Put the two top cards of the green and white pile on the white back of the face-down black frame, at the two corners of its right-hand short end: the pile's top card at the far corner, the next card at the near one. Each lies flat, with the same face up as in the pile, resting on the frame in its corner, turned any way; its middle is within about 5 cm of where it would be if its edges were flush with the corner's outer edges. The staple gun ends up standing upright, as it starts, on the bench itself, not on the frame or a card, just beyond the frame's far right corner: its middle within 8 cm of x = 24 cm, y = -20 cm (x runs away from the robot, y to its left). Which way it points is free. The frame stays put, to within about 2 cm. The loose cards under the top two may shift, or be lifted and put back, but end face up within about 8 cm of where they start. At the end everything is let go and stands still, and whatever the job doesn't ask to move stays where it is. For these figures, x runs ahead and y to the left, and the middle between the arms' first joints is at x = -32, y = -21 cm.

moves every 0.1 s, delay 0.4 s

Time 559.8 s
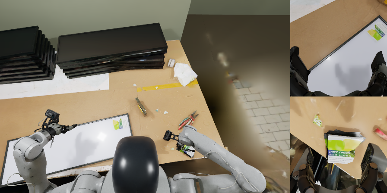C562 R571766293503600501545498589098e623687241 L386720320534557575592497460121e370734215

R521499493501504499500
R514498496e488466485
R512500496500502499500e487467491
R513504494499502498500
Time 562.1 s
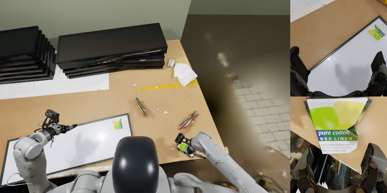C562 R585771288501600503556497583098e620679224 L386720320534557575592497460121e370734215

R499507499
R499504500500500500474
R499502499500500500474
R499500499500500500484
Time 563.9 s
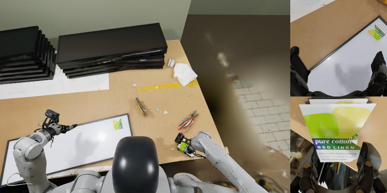C562 R585770288500600502555498584081e620680225 L386720320534557575592497460121e370734215

R473500500500494500490
R463501500500492501490
R461501500500492501490e500499530
R460501500499492502490e493488534
R464502499499491500490
R464502499499492499490
R464502498499492499490
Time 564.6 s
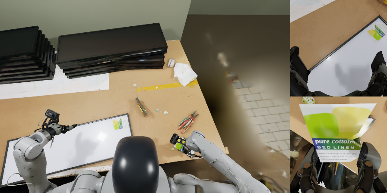C562 R573769288500600503548497588081e621681233 L386720320534557575592497460121e370734215

R465502499499491499490
R464501498499491499490
R465501500500492499490
R465501501500492499490
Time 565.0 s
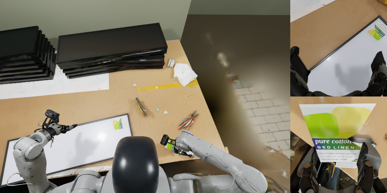C562 R558769289499600503539498592081e615675247 L386720320534557575592497460121e370734215

R465501501500491499490
R464501501500491499490
R464501501500492499490
R464501501500492500490
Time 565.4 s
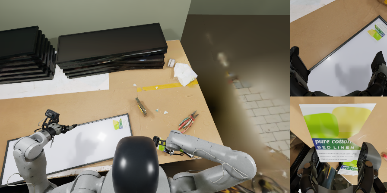C562 R543769288499600502528499596081e604667260 L386720320534557575592497460121e370734215

R464501501500492500490
R463500501500492499490
R462500501500492499490
R463501501501492500490
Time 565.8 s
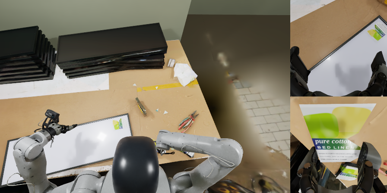C562 R530769289499600502519499598081e592663270 L386720320534557575592497460121e370734215

R463501501501492500490
R463501500500492500490
R463501500500492500490e469507516
R463501500500492500490e469509514
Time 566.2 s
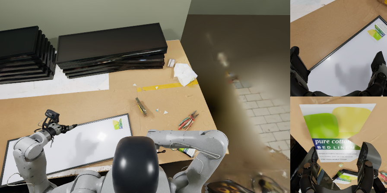C562 R514769289499600502507498600081e577662279 L386720320534557575592497460121e370734215

R462501501500492500490
R463500501500492500490
R463501500500493500490
R462501500500493500490
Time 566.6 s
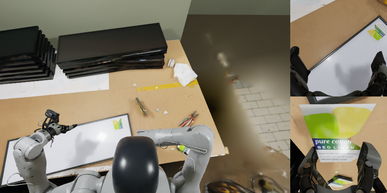C562 R499769289499600502496498600081e564664284 L386720320534557575592497460121e370734215

R463501499500492499490
R466504499500493500490
R472507499500494500490
R478507500500495500490
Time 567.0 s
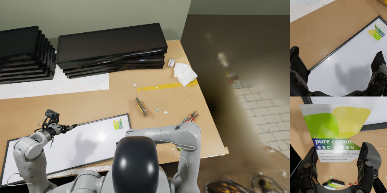C562 R484769290499600502486498599081e552666287 L386720320534557575592497460121e370734215

R487504500
R492506500
R493509500
R494510500
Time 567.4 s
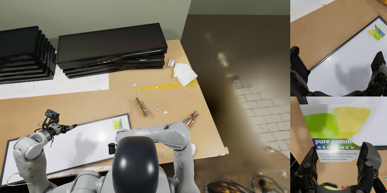C562 R473771290499600502478498597081e542670288 L386720320534557575592497460121e370734215

R495509501e496511506
R496507501e497512507
R496504499
R497503499
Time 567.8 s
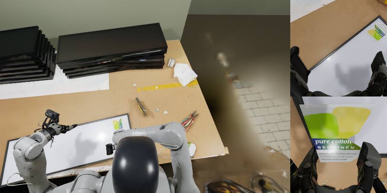C562 R470773289498600502477498597081e538672288 L386720320534557575592497460121e370734215

R499505500
R499506500
R500506501
R499504501e501509505
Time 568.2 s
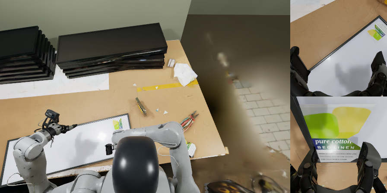C562 R468775289499600501477498597081e537675290 L386720320534557575592497460121e370734215

R500503501500500500514e502508505
R499501499499500500509
R500499501500500500505
hold
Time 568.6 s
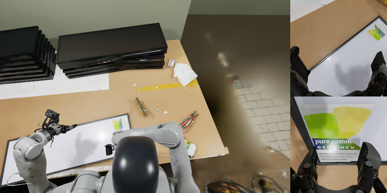C562 R468777289499600502476498597081e536676290 L386720320534557575592497460121e370734215

hold
hold
hold
hold
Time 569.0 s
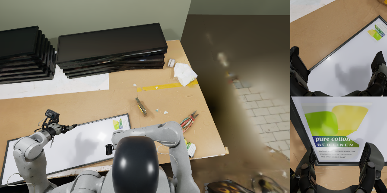C562 R468777290499600501476498597089e537677291 L386720320534557575592497460121e370734215

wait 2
R500490500
R500480500
R499469503
R499463505
R498459509
R499459512
R499475509e503483489
R498491504e499488491
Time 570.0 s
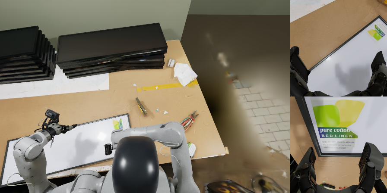C562 R469769289500600501476499597089e539674290 L386720320534557575592497460121e370734215

R501500502
hold
hold
hold
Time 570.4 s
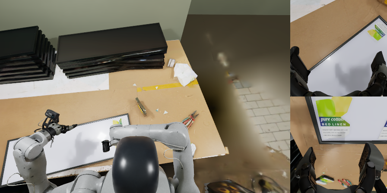C562 R468756292499600501476498597089e542668287 L386720320534557575592497460121e370734215

hold
hold
hold
hold
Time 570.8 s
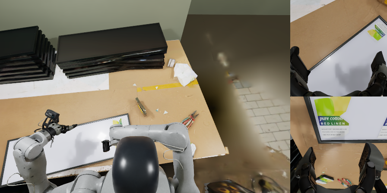C562 R468756292499600502476498597089e541667286 L386720320534557575592497460121e370734215

hold
hold
hold
hold
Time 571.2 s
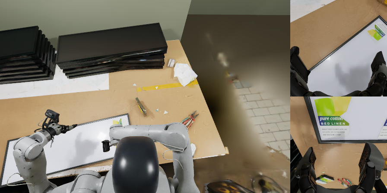C562 R468756292499600501476498597089e541667286 L386720320534557575592497460121e370734215

hold
hold
hold
hold
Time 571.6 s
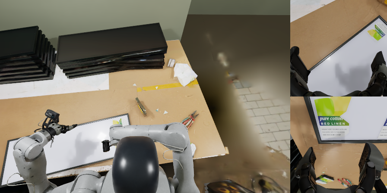C562 R468756292499600501476498597089e541667286 L386720320534557575592497460121e370734215

done
